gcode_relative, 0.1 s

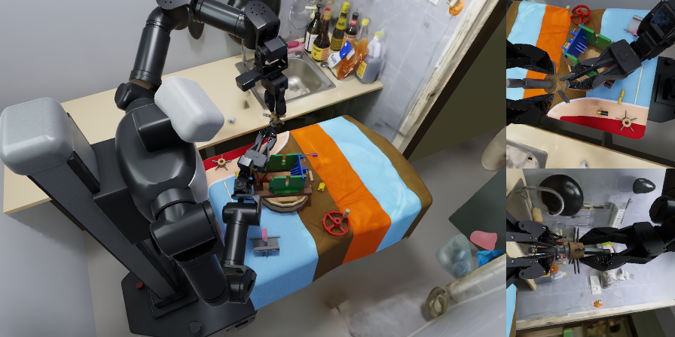R 408 143 271, 74 61 27, 64 -77 -3, 11. L 426 155 334, 5 -9 -99, -18 98 -9, 34. Camera 32 -555 1146, 23 53 -82, 92 -40 0

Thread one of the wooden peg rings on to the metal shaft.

T1 G91 G1 X0.0 Y0.0 Z0.0 A0.0 B0.0 C0.0 S0.0
T2 G91 G1 X0.0 Y0.3 Z0.0 A0.0 B0.0 C0.0 S30.7
